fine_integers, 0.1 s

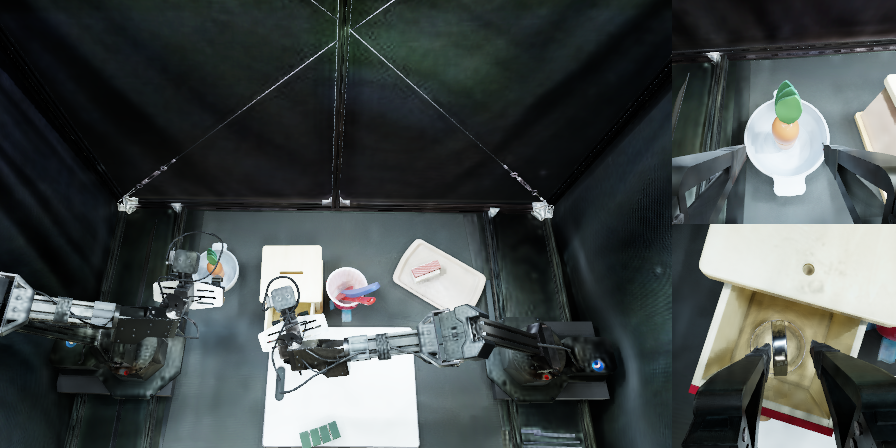R 73 104 94, 56 13 -82, 30 -95 5, 30. L 163 318 135, 71 -5 -70, -7 -100 0, 63. Camera -218 20 1235, 43 -2 -90, 1 -100 2
7344,10357,9406,-29191,-4736,-9313,2967,16281,31830,13468,28752,-1102,11998,6312

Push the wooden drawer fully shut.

3550,10743,12763,-28593,-4882,-9656,0,16281,31839,13473,28750,-1098,11996,6320
